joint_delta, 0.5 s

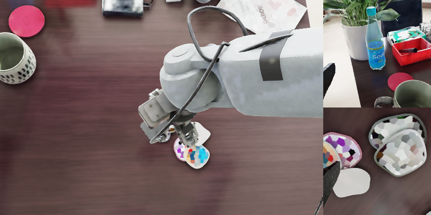R joints -121 -61 70 120 40 -29 -42, 319 -107 55, 0 0 -100, 81 59 0, 97. L joints 97 -63 -72 -133 -39 31 25, 427 343 247, 94 -23 -24, -25 -97 -2, 100. Camera 156 -20 872, 24 -8 -97, -2 -100 8

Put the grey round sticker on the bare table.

R472464471456507529535487
